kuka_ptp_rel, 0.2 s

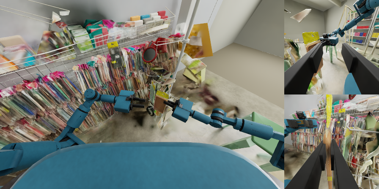R joints 131 -45 14 100 -136 -15 8, 441 -157 743, 53 85 -1, 85 -53 0, 7. L joints -108 -90 121 -98 -91 68 65, 401 -2 787, -18 -98 2, -98 18 0, 37. Torso joints 37. Base. Camera 63 2 1268, 65 0 -76, -1 -100 0

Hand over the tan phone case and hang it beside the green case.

R: PTP_REL {A1 -0.85, A2 -0.40, A3 1.66, A4 -0.52, A5 -2.60, A6 0.59, A7 2.28}
R: GRIP(0.0)
L: GRIP(36.3)
